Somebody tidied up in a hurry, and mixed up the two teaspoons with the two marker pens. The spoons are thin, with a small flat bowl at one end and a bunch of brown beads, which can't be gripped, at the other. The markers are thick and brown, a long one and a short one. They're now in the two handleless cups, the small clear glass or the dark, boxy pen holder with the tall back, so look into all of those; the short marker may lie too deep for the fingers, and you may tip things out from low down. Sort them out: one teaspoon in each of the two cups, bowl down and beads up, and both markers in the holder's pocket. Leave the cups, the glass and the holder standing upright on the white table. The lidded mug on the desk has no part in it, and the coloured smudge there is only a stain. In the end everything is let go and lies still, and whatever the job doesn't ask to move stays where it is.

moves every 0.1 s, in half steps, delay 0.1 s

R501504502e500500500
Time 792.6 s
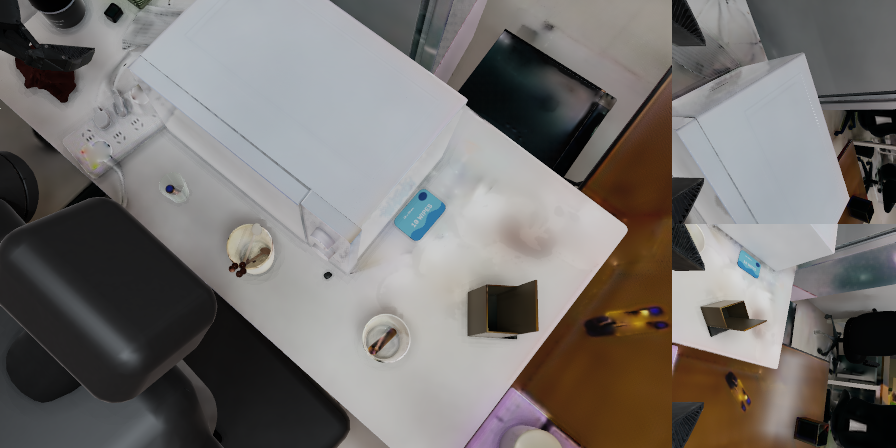C575 R564691224534556575590502457108e478700164 L418695382576560524532499405108e338688302

R505512503499498498500e497500500
R509526508497496500500e492500499
R515540511494494499500e489498499
R517554517496492498500e486498499
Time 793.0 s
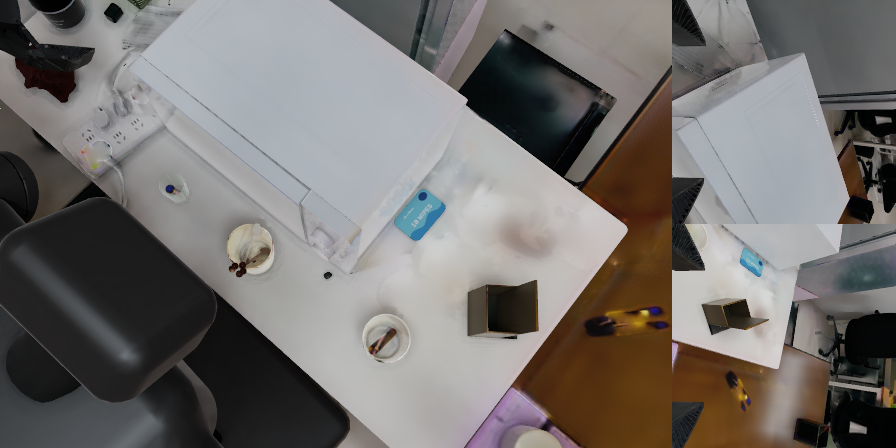C575 R565694225534557575591500459108e477700164 L418695382576560524532499405108e338688302

R513566523496492498500e479498499
R507580528496490498500e476498499
R502588534496488498500e473496499
R495600541497488500500e473496499
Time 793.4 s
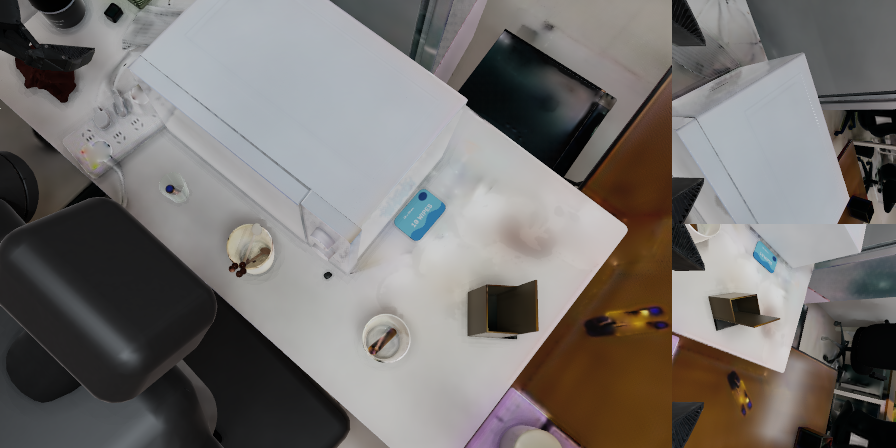C575 R569707230531558575594495465108e473699163 L418695382576560524532499405108e338688302

R484604547500488500500e470494498
R471610550503488500500e465494498
R457610551506488501500e462492500
R442608555508490501500e459490500
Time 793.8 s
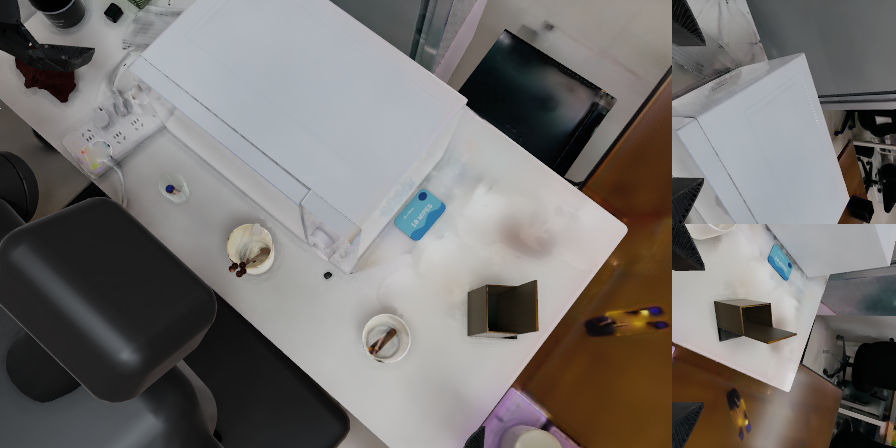C575 R566727240526557578596492473108e467698163 L418695382576560524532499405108e338688302

R428602557511490501500e459488500
R414596555513492503500e459488500
R405584552513494503500e460486502
R398570550514494504500e462486500
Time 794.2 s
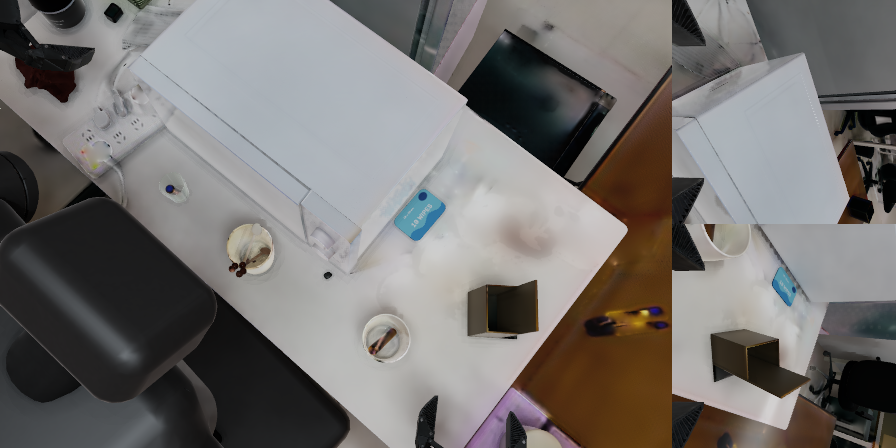C575 R553746251523550584597492478108e459696163 L418695382576560524532499405108e338688302

R399558547515496506500e464486501
R402546541515498506500e467486501
R405534536514498504500e470486501
R416524527512500505500e473486502
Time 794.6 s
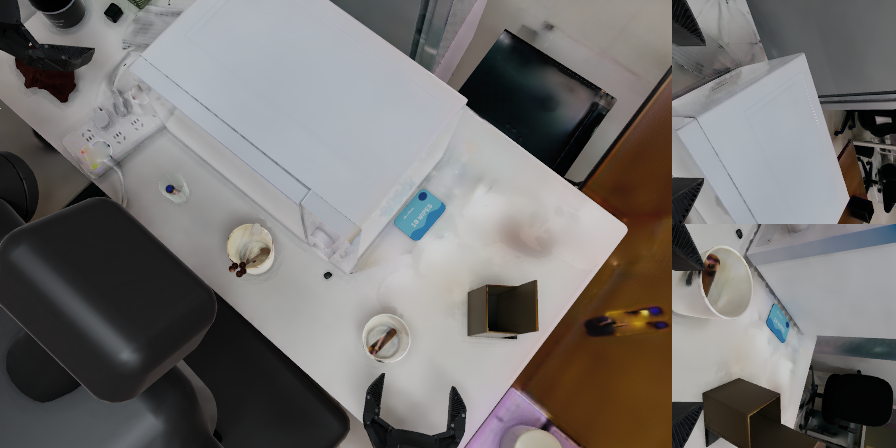C575 R534756261520541589598496480108e452694164 L418695382576560524532499405108e338688302

R430516521511500504500e478488502
R449510516508500504500e484492500
R468506508e490494500
R488502502e494496499
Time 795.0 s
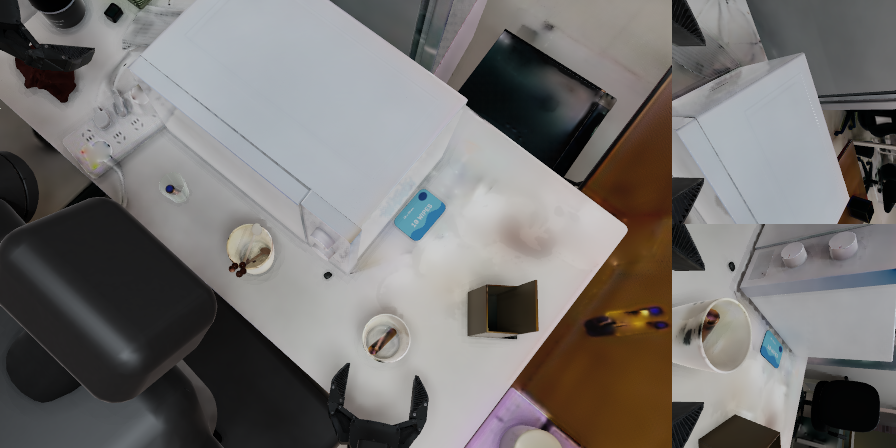C575 R521758265519535592598500480108e448692164 L418695382576560524532499405108e338688302

hold
hold
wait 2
R502506509
R502514519
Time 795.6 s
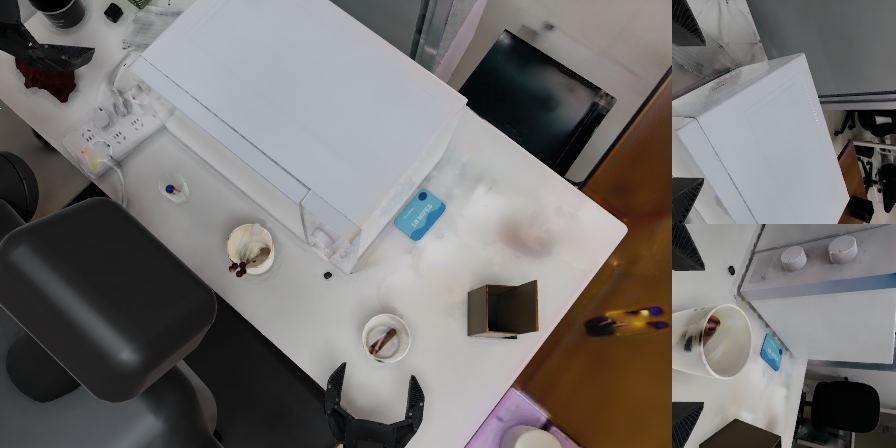C575 R520759265519535592598500480108e449692164 L418695382576560524532499405108e338688302

R503516526e540510488
R505514522e548504479
R499514521
R502514524
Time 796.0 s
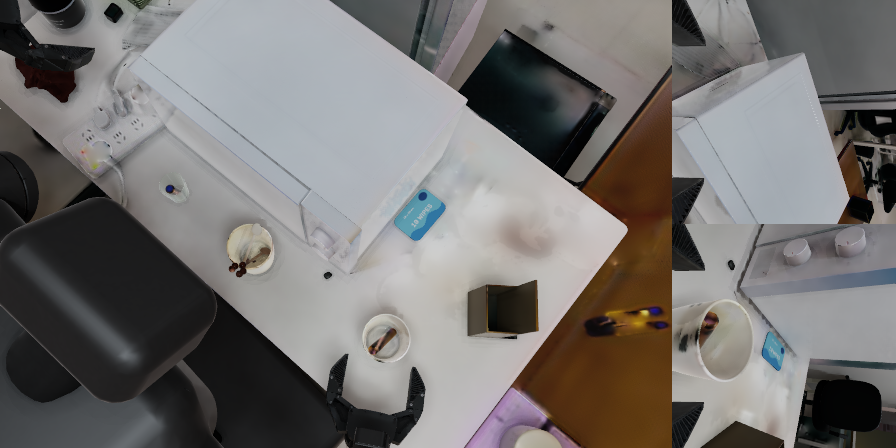C575 R521762269519535592598500480108e454693162 L418695382576560524532499405108e338688302

R504514527e531514500
R505512522e535508495
R502512522
R505514525
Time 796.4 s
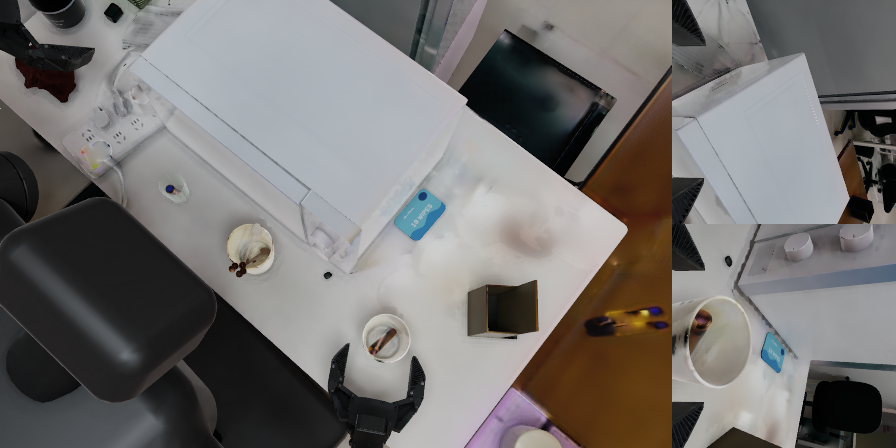C575 R522764273519535592598500480108e459696163 L418695382576560524532499405108e338688302

R506514529
R505510522e522512505
R502504512502502499460e520504499
R500502503502500499460
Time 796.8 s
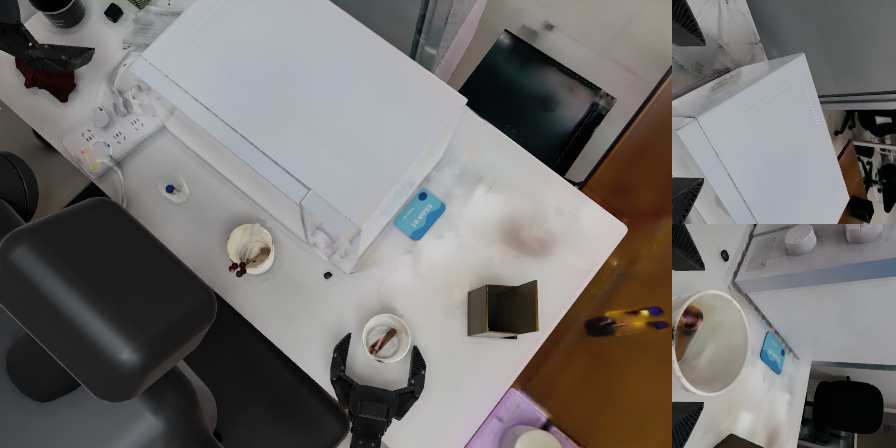C575 R523767277520534592598500479106e461699165 L418695382576560524532499405108e338688302

R497502503501498502464
R501500502500498500479
R501498502500500500491
R501498502500500500491
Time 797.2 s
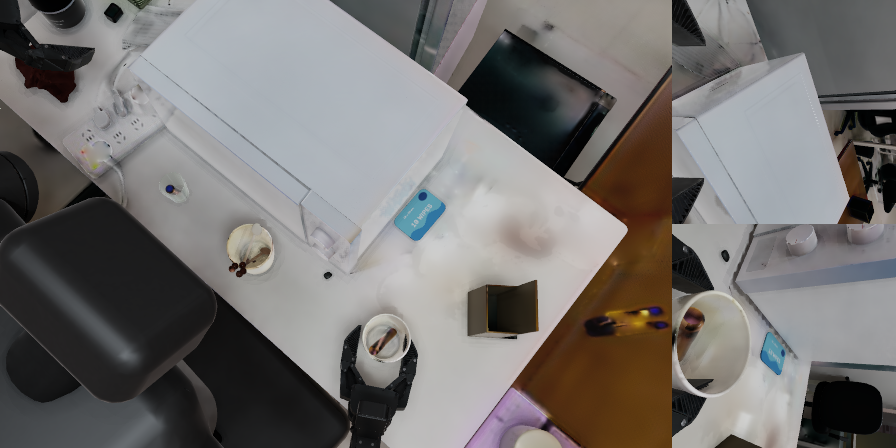C575 R523767278519534592598500479078e463699164 L418695382576560524532499405108e338688302

R501498502500500500491
R501486502501506507490
R503472503503512516490
R504470505506516523490
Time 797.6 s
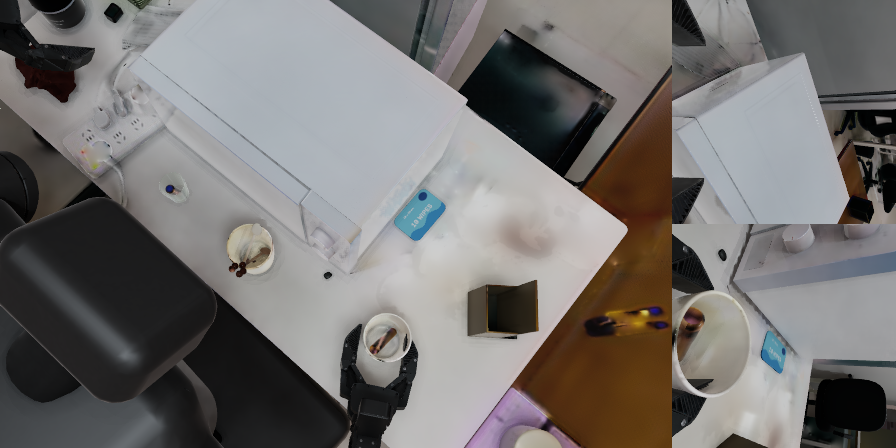C575 R523766278520535591597504477078e462698164 L418695382576560524532499405108e338688302

R507476505507520528490
R509484505508522529490
R511488507510522528490e497496497
R511492507510522528490e506496495
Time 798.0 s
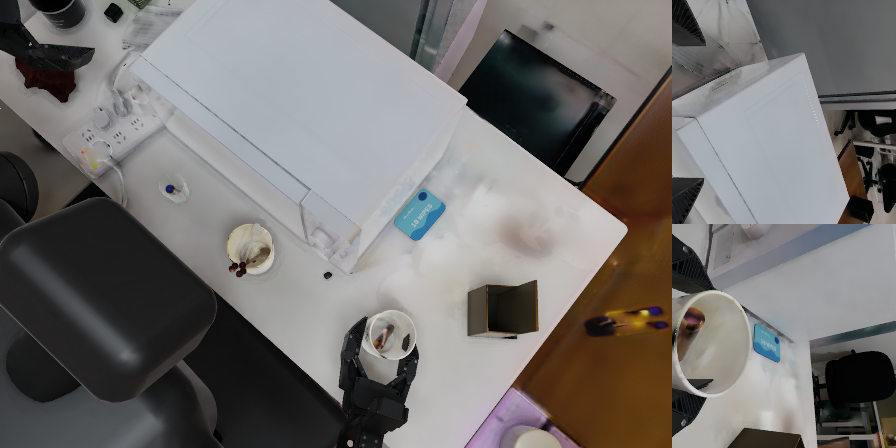C575 R525762279527535590590525463078e457697164 L418695382576560524532499405108e338688302

R506494511508520529490
R507494512508522529490
R510492512510522528490
R515494511512522527490e505506503
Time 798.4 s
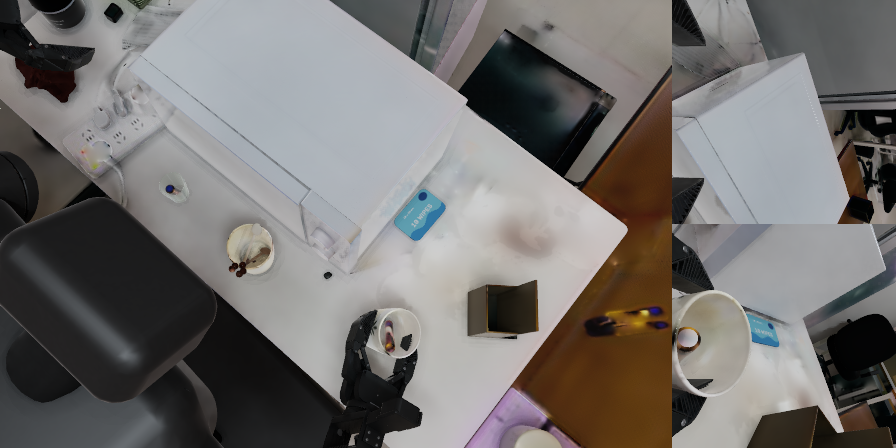C575 R526762280533537587575546452078e456697165 L418695382576560524532499405108e338688302

R516494510512522527490e513506500
R510498512513520525490
R509498514514522527490
R511500514513522528490e505510509
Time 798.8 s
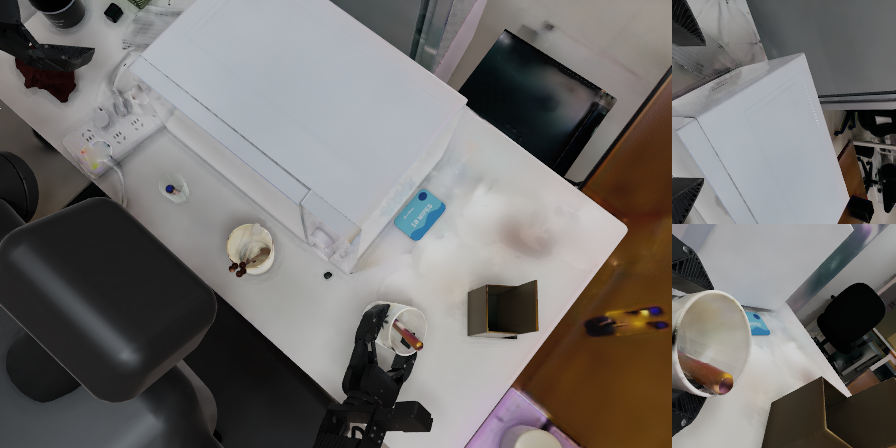C575 R529762282540537584555564446078e456699167 L418695382576560524532499405108e338688302

R513500513514522527490e515508503
R511500514515520524490
R507506512514522527490
R512504511516522526490e503512513
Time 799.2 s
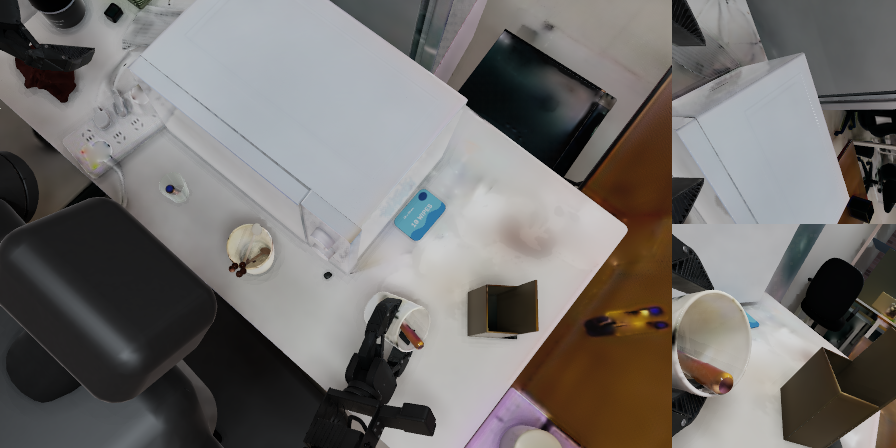C575 R531763284546538580531578445078e455701169 L418695382576560524532499405108e338688302

R512504511516522526490e514510507
R509506511515522524490
R505506512517522524490
R505506509519522526490e506510511
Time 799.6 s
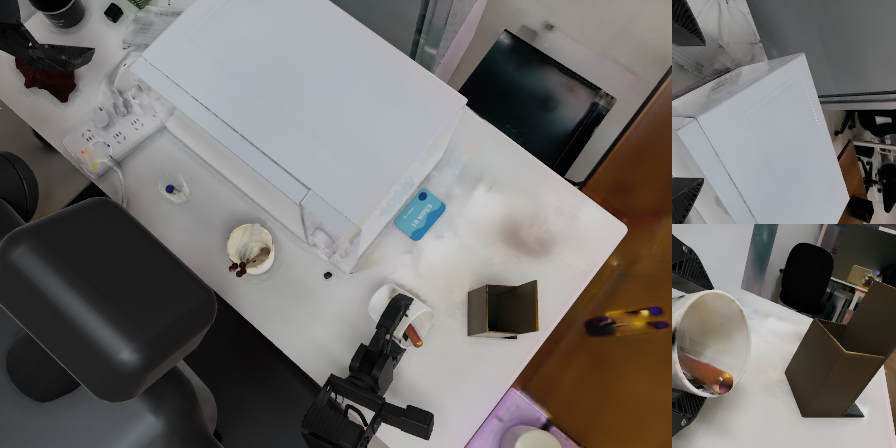C575 R533765285552539576506587451078e455703172 L418695382576560524532499405108e338688302

R508506506519520526490e518508500
R502504509519516526490
R502500509522514526490
R505498506522514526490e519502495
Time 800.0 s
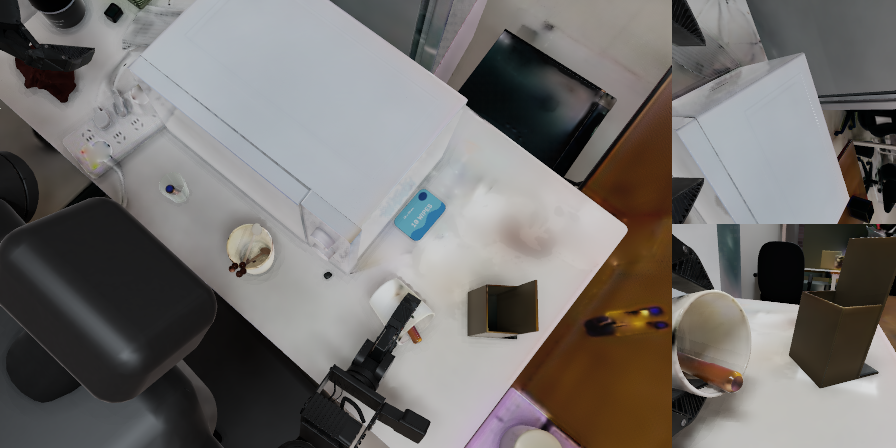C575 R534767287555539574482592465078e455705174 L418695382576560524532499405108e338688302

R508496504520516525490e527502488
R504494507520514525490
R502492509522512526490
R507492505519512520490e518500493
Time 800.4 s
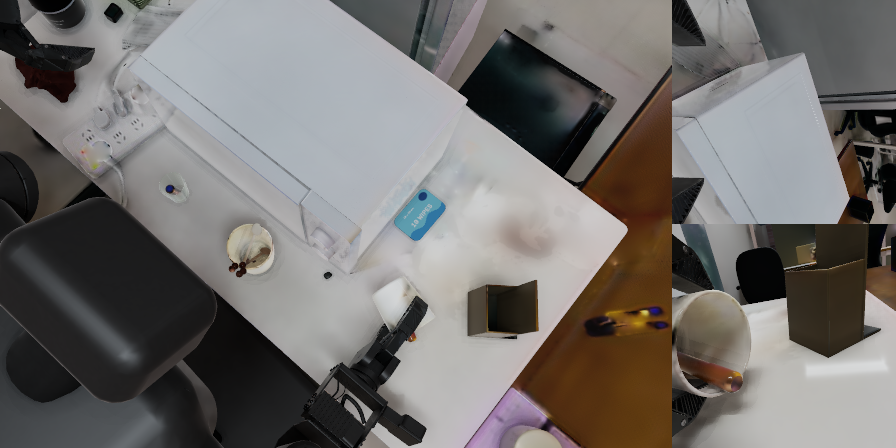C575 R534768287555540573460590481078e457705174 L418695382576560524532499405108e338688302

R508494501514510514490e525500490
R502496506510506512490
R502494506513506513490
R505494503513508513490e516500494
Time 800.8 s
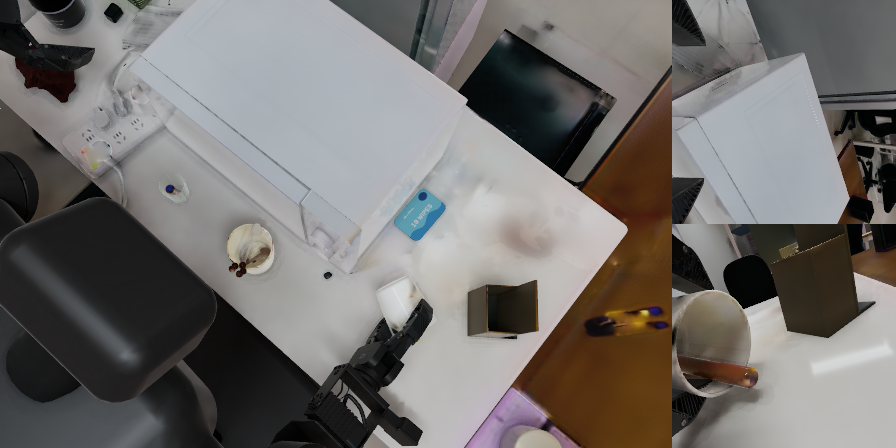C575 R535768287555540574448585493078e460705173 L418695382576560524532499405108e338688302

R507496499510508512490e521500491
R504496505510506512490
R505494506513506513490
R507494502513508513490
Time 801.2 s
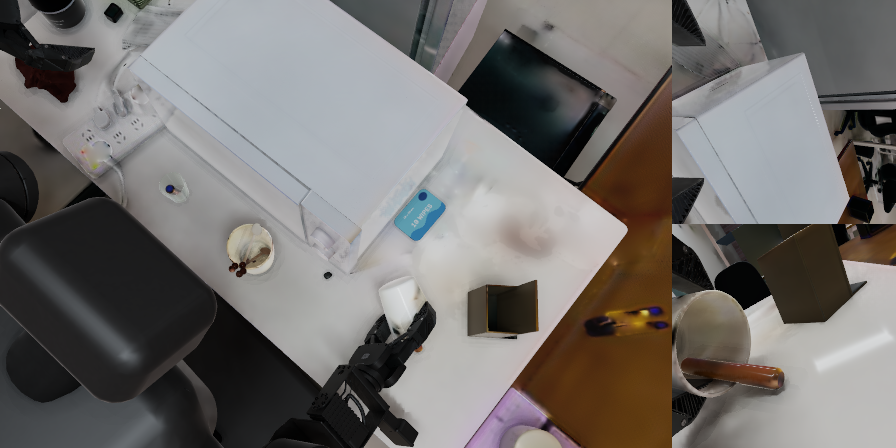C575 R536768287555540573439579503078e462705172 L418695382576560524532499405108e338688302

R507496499513508513490e513500494
R506498501513508513490e519498492
R506498501510506512490
R500494516509506511490
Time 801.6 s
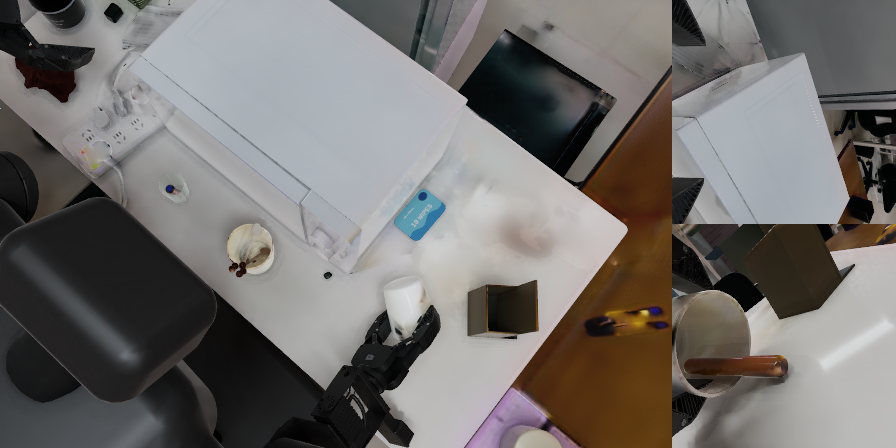C575 R537768287555539574431571513078e463705172 L418695382576560524532499405108e338688302

R496490524509506508490
R494488528509504508490e512508508
R485460548505502503490e515512511
R476428572
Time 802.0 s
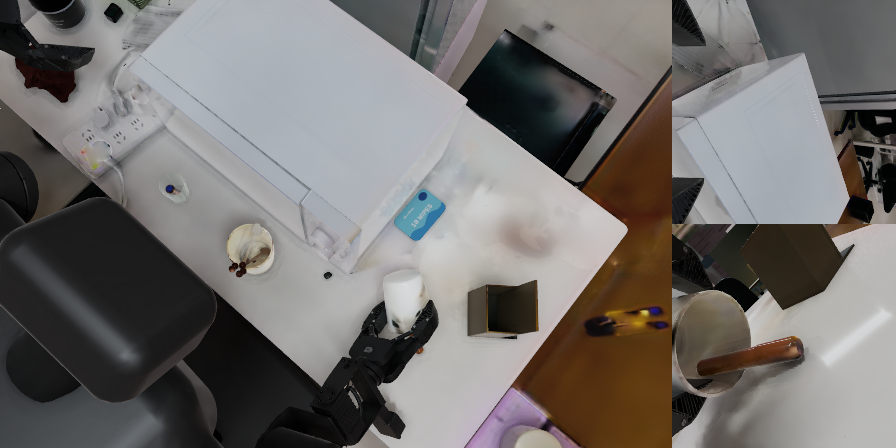C575 R536768291555540573427566519078e463707174 L418695382576560524532499405108e338688302

R479438559
R493472524
hold
hold
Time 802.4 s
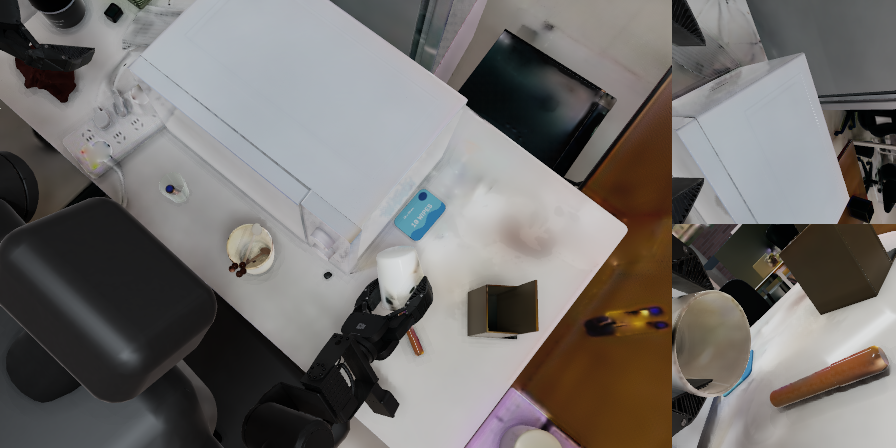C575 R533760299555539574427566519078e463709177 L418695382576560524532499405108e338688302

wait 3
R497500497491494489490
R495504491483488476490
R488508489478484474490
R488512489478484474490
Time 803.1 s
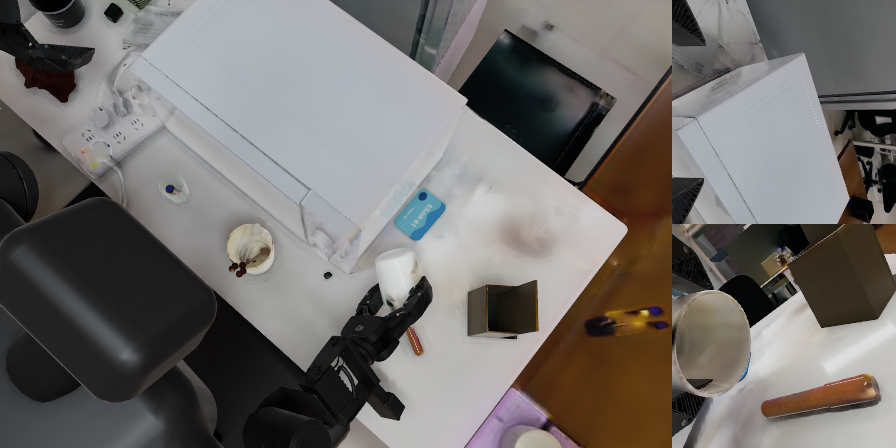C575 R533759297556538574435575510078e465708175 L418695382576560524532499405108e338688302

R488512489478484474490
R488512489478484474490
R488510489478484474490
R490510488478486474490
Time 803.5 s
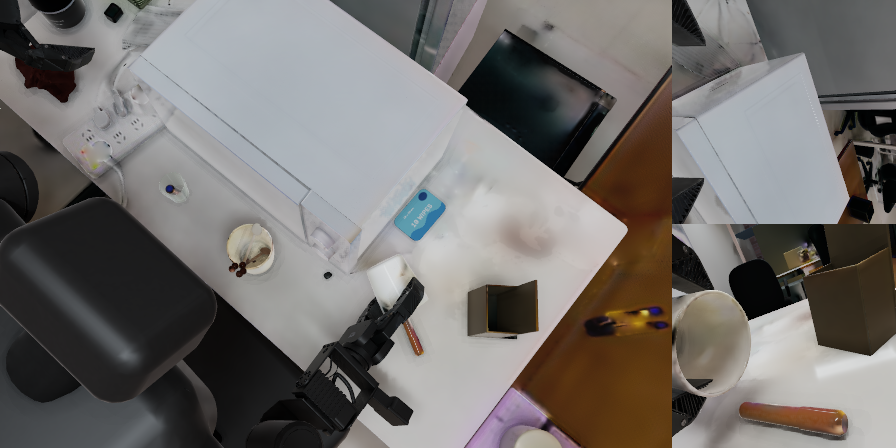C575 R531761295555539574452587490078e470707172 L418695382576560524532499405108e338688302

R489508486478486474490
R489506486478484474490
R489506486477484472490
R490506485479486471490
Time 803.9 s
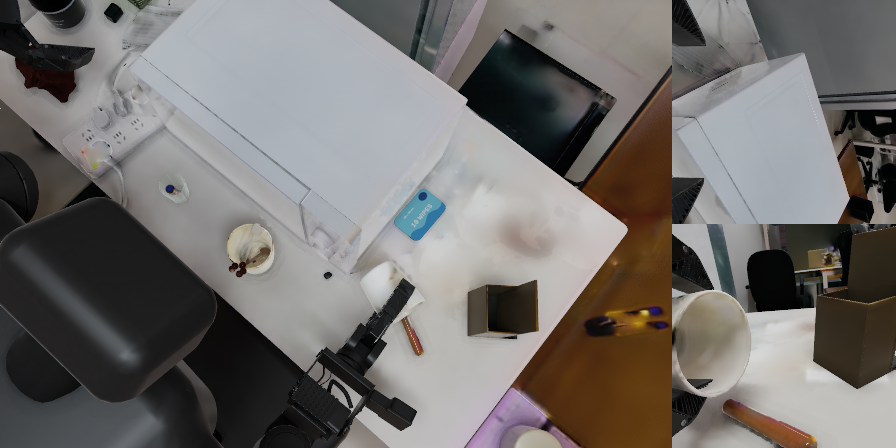C575 R529761292555539574473592472078e474705170 L418695382576560524532499405108e338688302

R489506486480484472490
R490506485478484474490
R489502483481482474490
R489500483484478474490
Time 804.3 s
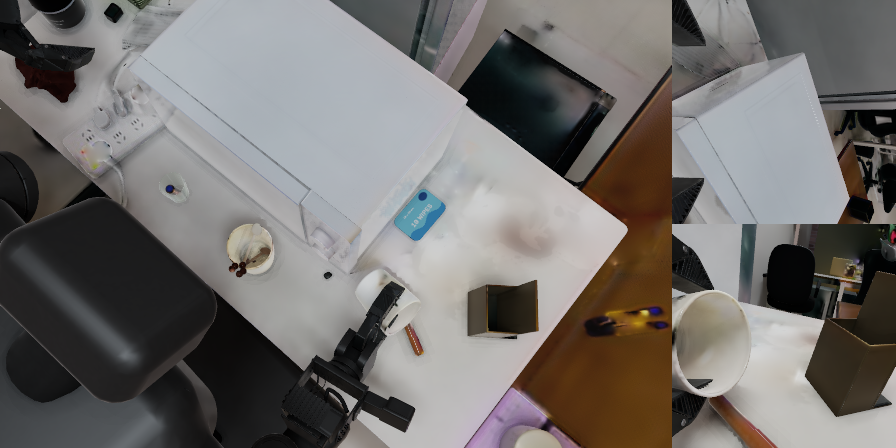C575 R528761290554538575496590457078e478703167 L418695382576560524532499405108e338688302

R488504482483476476490
R490502482483478476490
R489502483484478474490
R488502482484476474490
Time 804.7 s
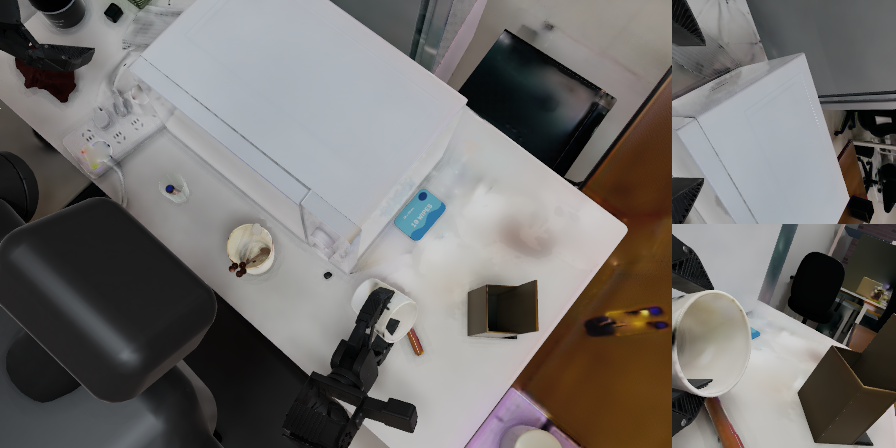C575 R526760287549537579521583448078e485699163 L418695382576560524532499405108e338688302

R489504480484476474490
R490504482484478471490
R492504484484478471490
R492506484486478473490
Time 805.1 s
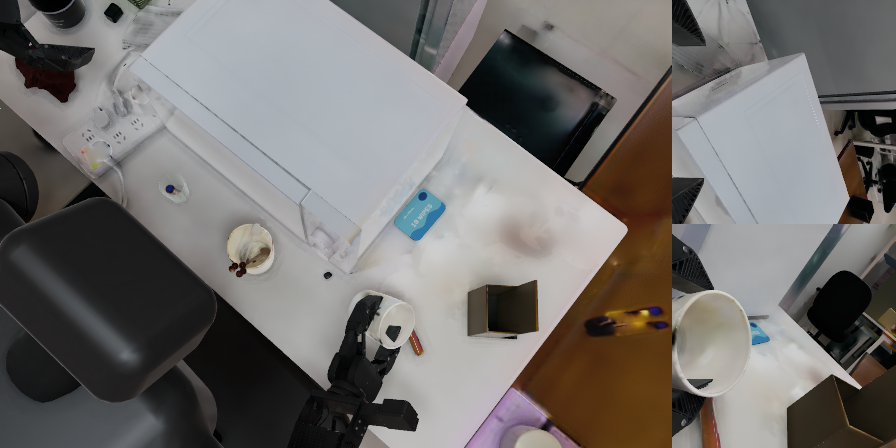C575 R524760284543536583546570446078e491694160 L418695382576560524532499405108e338688302

R493506485487478472490
R493508485487478472490
R493508485488478473490
R494510484488478473490
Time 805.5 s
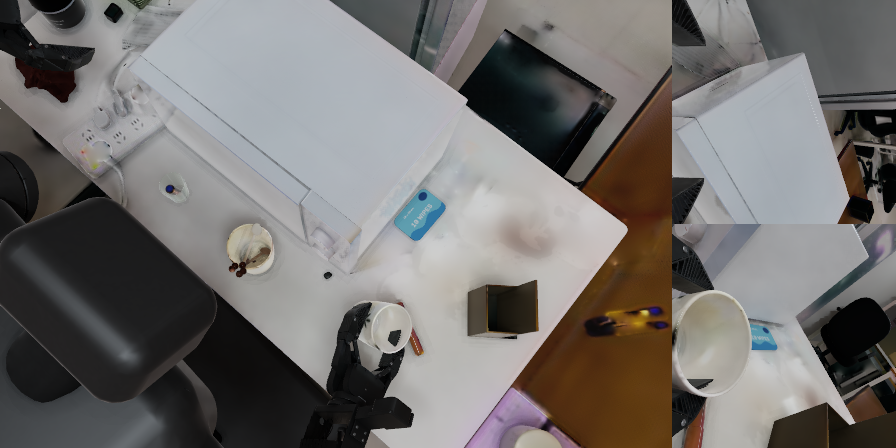C575 R522760282536536586568553449078e497690159 L418695382576560524532499405108e338688302

R494508487489478470490
R494508487489478470490
R497504487492478471490
R498502488492478471490
